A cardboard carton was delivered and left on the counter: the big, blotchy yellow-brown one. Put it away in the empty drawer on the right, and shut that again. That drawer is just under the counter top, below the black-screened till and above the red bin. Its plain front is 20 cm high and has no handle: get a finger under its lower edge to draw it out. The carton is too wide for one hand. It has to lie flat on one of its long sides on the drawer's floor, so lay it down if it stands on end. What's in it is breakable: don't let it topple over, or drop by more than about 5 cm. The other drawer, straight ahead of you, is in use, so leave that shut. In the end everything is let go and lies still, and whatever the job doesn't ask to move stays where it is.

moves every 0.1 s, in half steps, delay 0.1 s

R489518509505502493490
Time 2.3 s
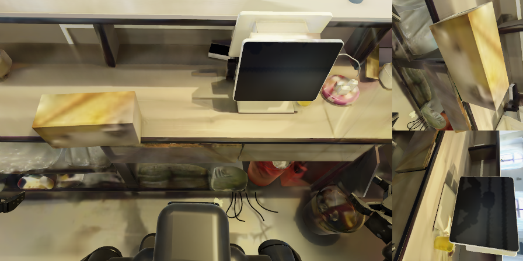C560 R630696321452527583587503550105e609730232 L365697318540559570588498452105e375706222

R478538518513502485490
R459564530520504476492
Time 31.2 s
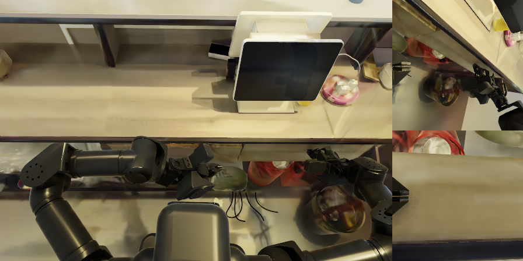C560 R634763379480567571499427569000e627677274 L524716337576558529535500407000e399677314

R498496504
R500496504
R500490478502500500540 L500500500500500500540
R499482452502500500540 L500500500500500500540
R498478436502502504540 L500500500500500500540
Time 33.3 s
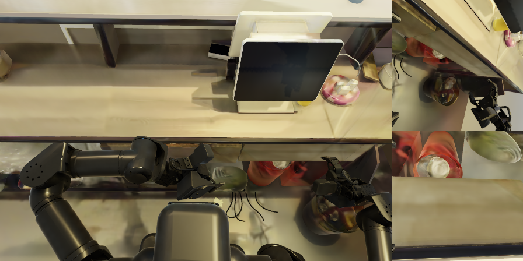C560 R634756356480567571499427568105e625706238 L524716337576558529535500407104e399677314

hold
hold
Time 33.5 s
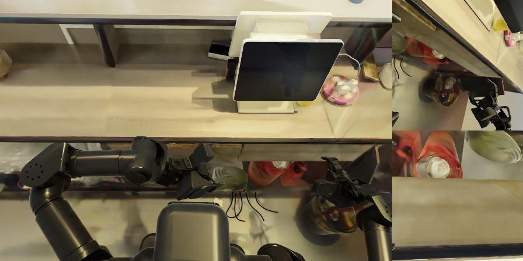C560 R634756356480567571499427568105e625706238 L524716337576558529535500407104e399677314

hold
hold
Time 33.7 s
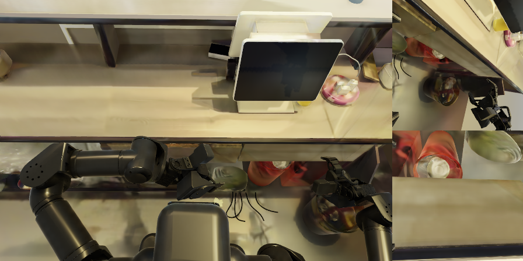C560 R634756356480567571499427568105e625706238 L524716337576558529535500407104e399677314

hold
hold
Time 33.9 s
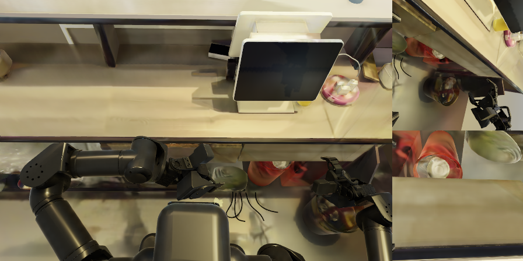C560 R634756356480567571499427568105e625706238 L524716337576558529535500407104e399677314

hold
hold
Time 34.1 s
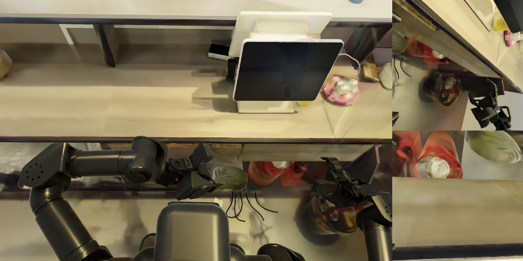C560 R634756356480567571499427568105e625706238 L524716337576558529535500407104e399677314

done
